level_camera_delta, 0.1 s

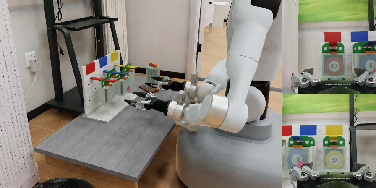R 40 486 1352, -93 -11 34, 34 0 94, 91. L -51 488 1145, -92 -14 37, 37 1 93, 92. Camera 877, 0 38 92, 100 0 0

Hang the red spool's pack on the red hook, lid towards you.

done
